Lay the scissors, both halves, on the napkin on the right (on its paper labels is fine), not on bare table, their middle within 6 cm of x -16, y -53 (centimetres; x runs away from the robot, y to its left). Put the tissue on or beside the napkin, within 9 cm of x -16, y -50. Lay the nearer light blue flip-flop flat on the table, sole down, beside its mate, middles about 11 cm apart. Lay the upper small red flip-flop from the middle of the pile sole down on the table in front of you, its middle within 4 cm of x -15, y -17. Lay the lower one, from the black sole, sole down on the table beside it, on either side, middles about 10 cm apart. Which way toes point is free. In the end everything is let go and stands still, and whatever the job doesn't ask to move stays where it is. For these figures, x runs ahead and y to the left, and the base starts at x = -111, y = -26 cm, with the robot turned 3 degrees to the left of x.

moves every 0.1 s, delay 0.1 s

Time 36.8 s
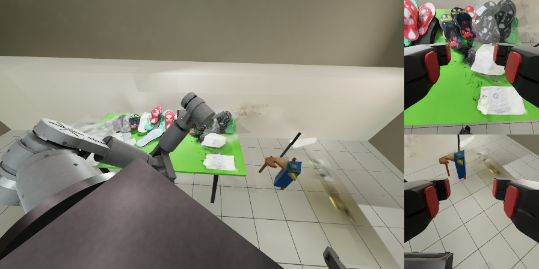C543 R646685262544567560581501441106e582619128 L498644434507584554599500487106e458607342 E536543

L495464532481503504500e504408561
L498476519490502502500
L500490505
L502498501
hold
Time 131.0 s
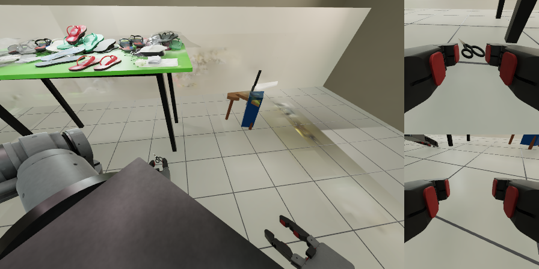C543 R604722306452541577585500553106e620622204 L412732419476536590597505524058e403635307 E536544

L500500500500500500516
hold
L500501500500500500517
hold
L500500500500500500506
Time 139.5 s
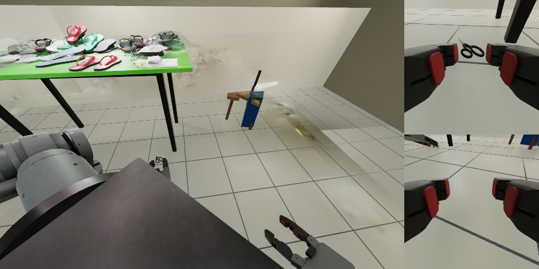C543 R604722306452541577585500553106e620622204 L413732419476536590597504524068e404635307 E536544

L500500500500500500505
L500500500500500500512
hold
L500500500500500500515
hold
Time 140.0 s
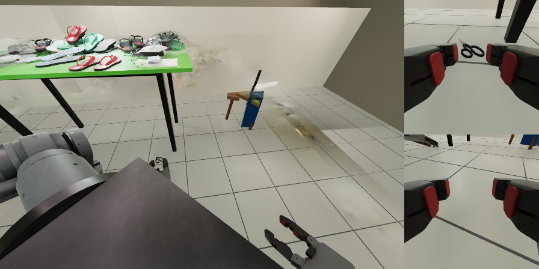C543 R604722306452541577585500553106e620622204 L413732419476536590597504524063e404635307 E536544

L500500500500500500507
L500501500500500500506
hold
L500500500500500500521
hold
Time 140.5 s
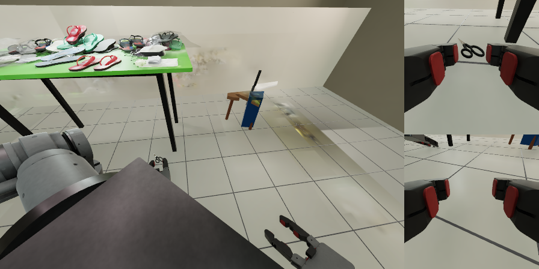C543 R604722306452541577585500553106e620622204 L413732419476536590597504524053e403635307 E536544

L500500500500500500515
L500498500500500500533
L500495500500500500540
L500497500500500500512
hold
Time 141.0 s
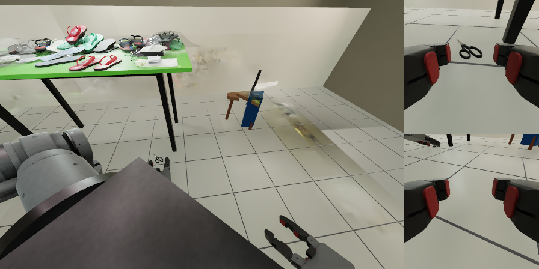C543 R604722306452541577585500553106e620622204 L414731419477536590597503524106e403635307 E536544

hold
hold
L499500501500499500500
L498499503500497500500
L498499504499496500500
L499499504499496500500
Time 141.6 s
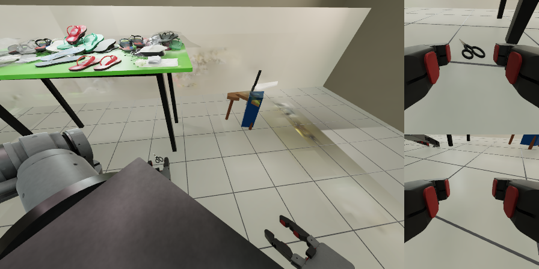C543 R604722306452541577585500553106e620622204 L412731419474537589596505527106e404635307 E536544

L499499503499496499500
L499499503499496499500
L499500503500497500500
L499500503500497500500
L499500503499496500500
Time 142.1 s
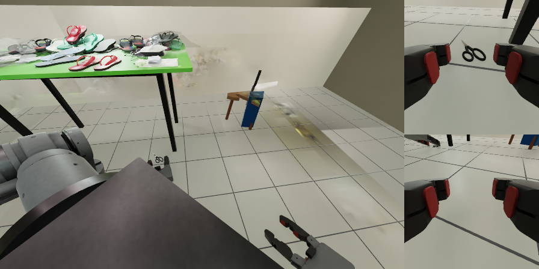C543 R604722306452541577585500553106e620622204 L412730421468538587594504533106e408635308 E536544

L499500503499496499500
L499500504499496499500
L498500504499496500500
L499500504500496500500
L500500504500496499500
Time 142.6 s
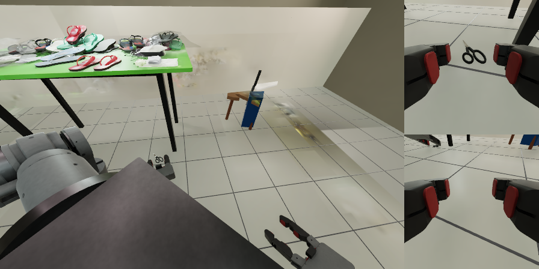C543 R604722306452541577585500553106e620622204 L411730423462539584592504539106e412635310 E536544

L498501503499495499500
L498501503499496500500
L500501504499496500500
L499501504499496500500
L500501503500497499500
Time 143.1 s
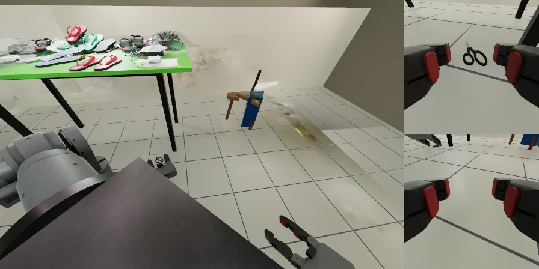C543 R604722306452541577585500553106e620622204 L410730425457541580589504546106e417635312 E536544

L500502501
L500502500
L500502500
L500502500
L500502500
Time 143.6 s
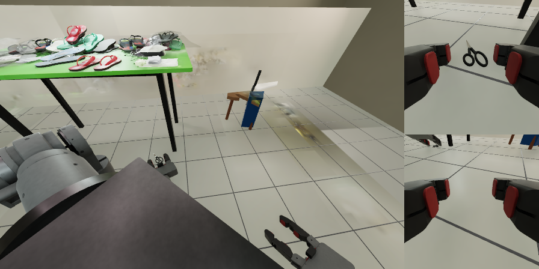C543 R604722306452541577585500553106e620622204 L409731425456540580588504547106e420635314 E536544

L500503500
L500503500
L501503500
L501502500
L501502500499499501500
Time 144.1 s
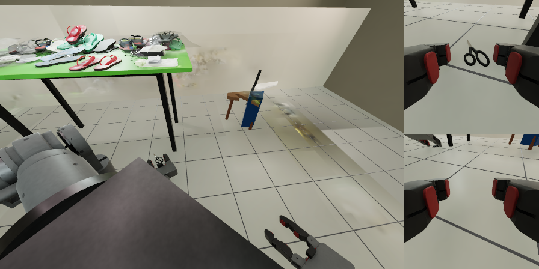C543 R604722306452541577585500553106e620622204 L409732425455540580588504547106e421635314 E536544

L500503500
L500500500
L500500500
hold
hold
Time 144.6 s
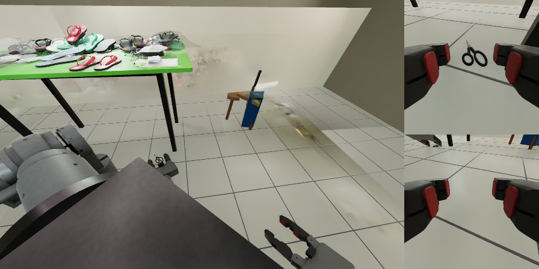C543 R604722306452541577585500553106e620622204 L410732426455540579588504548106e423635315 E536544

hold
hold
L503501498500500500460
L506501497500500500460
L504501499500500500460
L502501500500500500460
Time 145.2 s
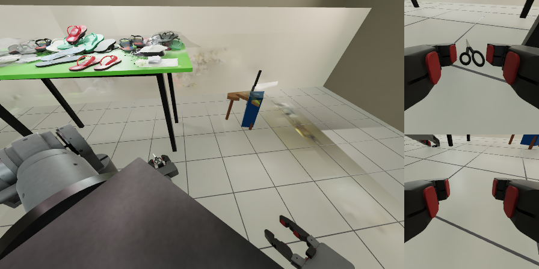C543 R604722306452541577585500553106e620622204 L410732425454540579588505548053e423635315 E536544

L501501500500500500460
L501502499500500500465
L501501500500500500472
L500501500500500500472
L500501500500500500472
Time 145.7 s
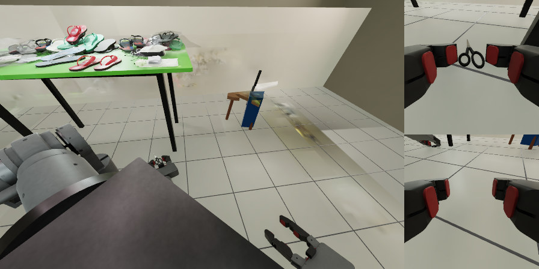C543 R604722306452541577585500553106e620622204 L410732425454540579588505548040e423635315 E536544

hold
L501495500
L500489499
L500482500
L498478499
L497487499
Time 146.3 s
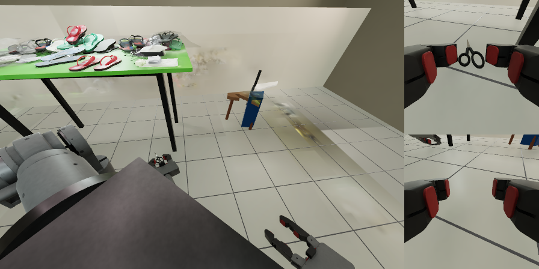C543 R604722306452541577585500553106e620622204 L413726425456541580588504547040e420635313 E536544

L497497499
hold
hold
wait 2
R500496500498500499500 L501495497500502500490
R500491500496501498500 L502489495500504500490
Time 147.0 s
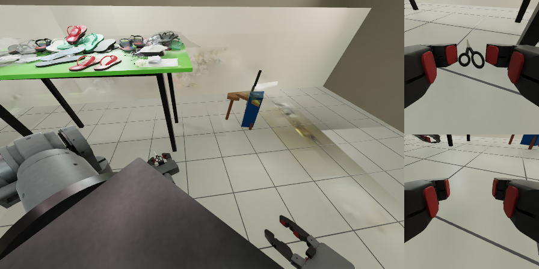C543 R604721305452542577585500553106e620616211 L412724424456541580589504546040e412634309 E536544

R500481501494501497500 L501480491500507500490
R499476501492501495500 L502474488500509500490
R499466503490502494500e480431607 L501475486500510501490
R511462504490503491500e464438589 L501475486500510500490
R519465504491503490500e442464562 L501474486500510500490
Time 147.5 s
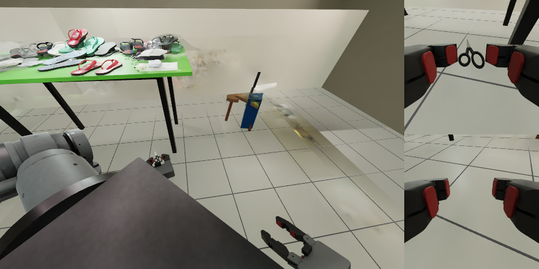C543 R600718301456554572586504550106e613605230 L414717418470541586595504532040e396633302 E536544

R509470505492501493500 L501474486500510501490
R498472506493500495500 L502474486500510501490
R497475502492500495500e443498513 L502474487500510500490
R498480502494501496500 L501480490500508500490
R497485502496500497500 L500486492499506500490
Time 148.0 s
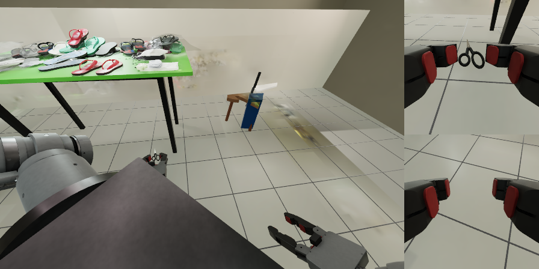C542 R604702304464568564587501549106e590594247 L415702412485540590599504515040e378622297 E536544

R499493502497500498500 L500493495499504501490
R500496501 L500496498
R499498500e500505500 Le497503502
Re501510500 Le496507502
Re501512500 Le495509500
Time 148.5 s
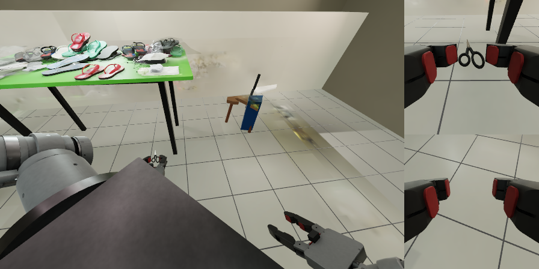C543 R602708303466570563589501546106e582596246 L413709412488541591599505510040e372624299 E536544

Re501515500 Le495511500
Re501515500 Le495511500
R500491499 L502490496
R500480499 L505477492501501500490
R500467500e502485500 L507461488e493479492
R501460500502499502500e502485499 L510451485502502500490e490476490
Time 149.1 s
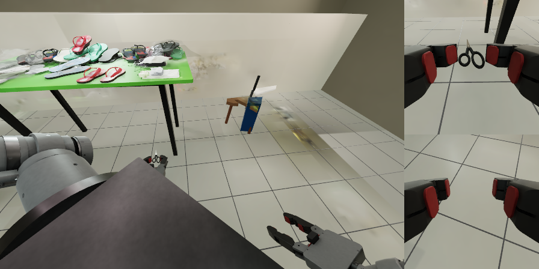C543 R600705301464570562587502549106e583595245 L413703406488540591599505511040e371621293 E536544

R500473501500500500500e501484500 L506470489e495481495
R500474500500500500500 L504472488
R500480500499501498500 L503478492
R499473500500500500500 L507467490501501500490
R499480500499501499500 L505477492
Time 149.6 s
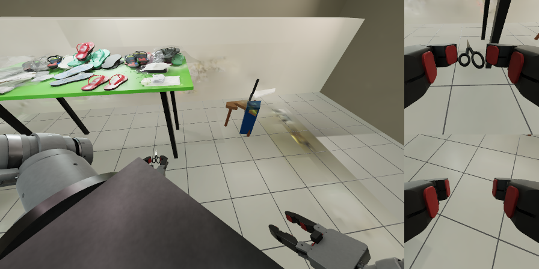C543 R606701303463569563587502550106e589593247 L420696400489539592599505510040e375619290 E536544

R500473500500500500500 L507468490502502500490
R500480500499501498500 L504478492
R499472501 L506468490
R501463500501499501500 L508455485501501500490
R499473500499501499500 L507467490
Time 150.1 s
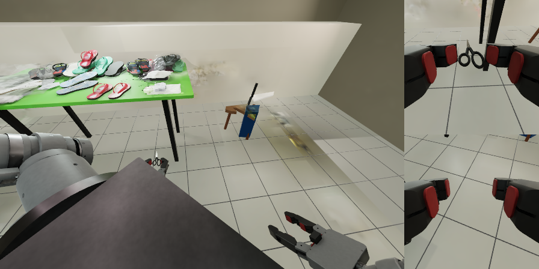C544 R603700302462568563587502549106e585595246 L422692395492536593600504507040e372620288 E536544

R500474500499501500500e500468500 L506470489501502500490e501469499
R499479500498502497500e498463500 L504478492e505468502
R499473500500500499500e499463500 L507468490501501500490e504466498
R499480500498501497500e498463500 L504477493e507469499
R499473500499500499500e499463500 L507468490501502500490e504466496
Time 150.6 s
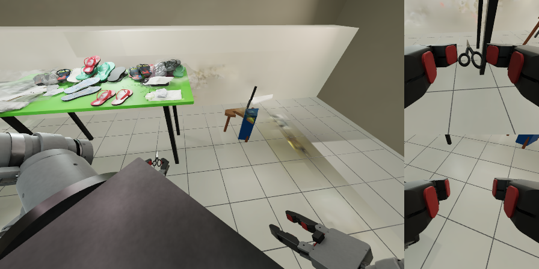C543 R602703303463568563587502549106e584598247 L423693392493535593600505505040e370623287 E536544

R500480500498502498500e498463500 L504477492e506468499
R499472501500501499500e499463500 L508467492e505467498
R499479500499502498500e498463500 L504477494e508469500
R498471501498501498500e499463500 L507467493502501500490e505467498
R501461500500500500500e501464500 L510454491502502500490e502465496
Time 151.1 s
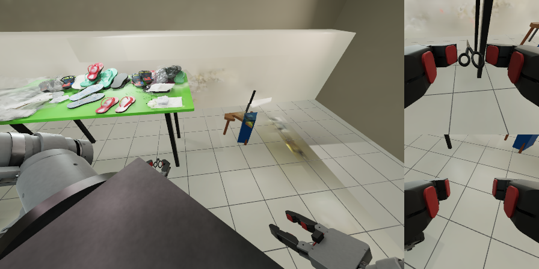C543 R603699299463568563587502549106e586593243 L426688383495534594600505504040e372618281 E536544

R499472500499501497500e499463500 L508467494e505467499
R499472500500500499500e499463500 L506467495501501500490e506467499
R499479500498502497500e499463500 L504476497e508470501
R500471500499501500500e499463500 L508466498502500500490e508469501
R499478500498502497500e499463500 L505477499e510471502
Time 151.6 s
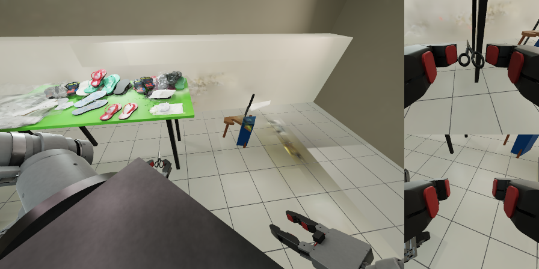C543 R602699300463568564588503548106e584595244 L430685384497532595600505501040e372620283 E536544

R499472500500500499500e499463500 L508466499502501499490e507468501
R499479500498501497500e498463500 L505476499e507469502
R499471501499500499500e499463500 L508466500e507468501
R499479500498502497500e499463500 L505476500e510470503
R499472500499501499500e499463500 L508467500502500500490e509470502
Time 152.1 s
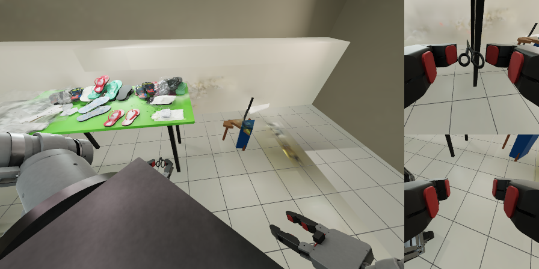C543 R604702305462568563587502550106e587597248 L434685386497530595600505502040e376624284 E536544

R499479500498502498500e498463500 L505477500e510471502
R500471500500501499500e499463500 L507466501e507468502
R499478500498501497500e499463500 L505475501e508469503
R499471501499500499500e499463500 L508466500502501500490e507468502
R499479501498501498500e498463500 L505477500e509469502
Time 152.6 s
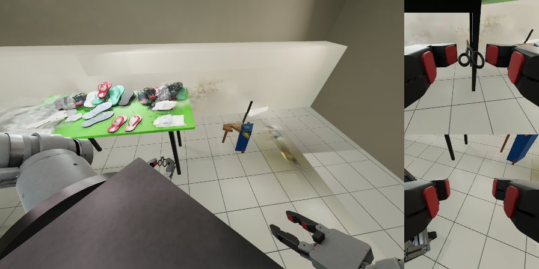C543 R603699300463568563587502549106e585594243 L436681382497528596600505501040e377623281 E536544

R499472500500501499500e499463500 L508466501e507468501
R500479500499502497500e498463500 L505476500e509469502
R499471500500500499500e499463500 L508466500502501500490e508468501
R500478501498501498500e499463501 L505476500e510469502
R498471501498501498500e499463500 L507466501502500500490e508468501
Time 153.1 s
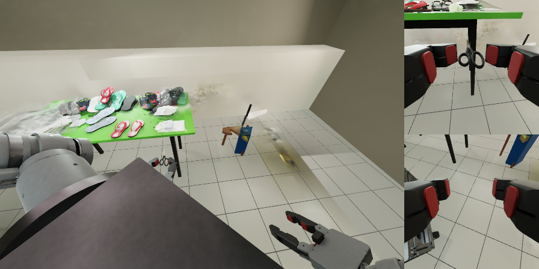C544 R606707302463568563587502549106e588601246 L442685385498525597600505500040e382631284 E536544

R500461500500500501500e500464500 L510453500502500500490e506467499
R498472499498502498500e499463500 L508466500e507467500
R500471500500501499500e499463500 L507467500e506467500
R499478500498502497500e498463500 L505476500e508468501
R500471500499500499500e499463500 L508466501502501499490e507467501
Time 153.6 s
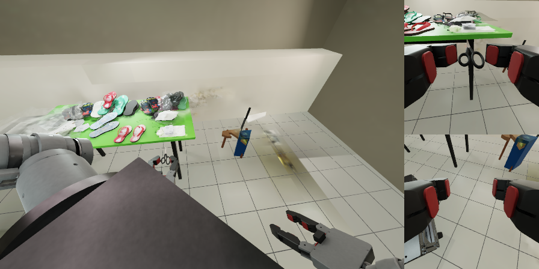C543 R605700302463568563587503549106e587596246 L445675385499524597600505500040e383627282 E536544

R499479500498501497500e498463500 L505477500e508468502
R498490501498502497500e497462501 L504483501e510469502
R499497501498502497500e497472501 L503487501e507478502
R499497500e499483500 L503485501e504486501
R499497500 L504485501501500500490
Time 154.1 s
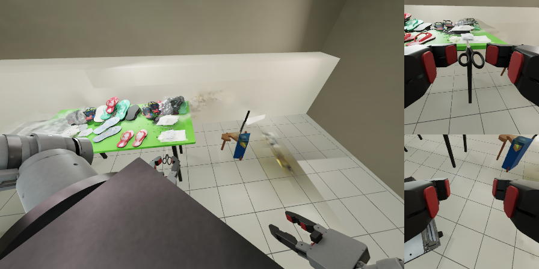C543 R604704302465569563588501548106e585596246 L444677385499522597600505500040e383627281 E536544

L503486501
R500498500e500503500 L503485501e497501498
Re501508500 L504486501501501500490e496505497
R500499500e501508500 L503487501e496505497
Re501508500 L500491506e493504501
